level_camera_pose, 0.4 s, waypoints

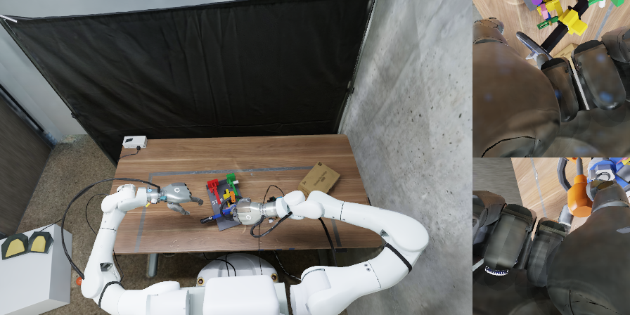R 12 1074 461, -23 68 69, 97 7 25, 22, tips -40 -149 230, -39 -181 233, -13 -144 130, 6 -146 130, 25 -150 123. L -206 1098 479, 29 96 0, 78 -24 57, 50, tips -40 134 237, -40 193 237, -12 143 138, 9 144 134, 28 149 125. Camera 1391, -1 83 56, 100 2 0
R503768365477568569597507525022t500500500i500500500m500500500r500500500l500500500 L448775370529596500578476557050t500500500i500500500m500500500r500500500l500500500

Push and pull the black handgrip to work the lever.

R500771365477569569597507525000 L448775370530596500578476557050
